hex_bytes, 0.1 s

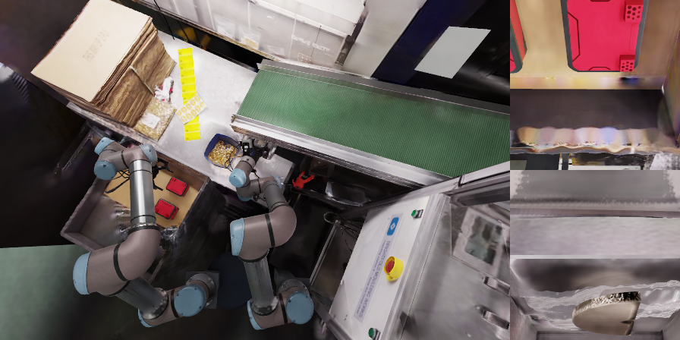R 22 1294 484, 38 49 79, -90 0 43, 65. L -421 1186 246, 66 67 -34, 46 0 89, 87. Camera 2114, -1 97 24, 100 1 0

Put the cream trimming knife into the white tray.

83F7A472D6B2853725582800800800800800800002
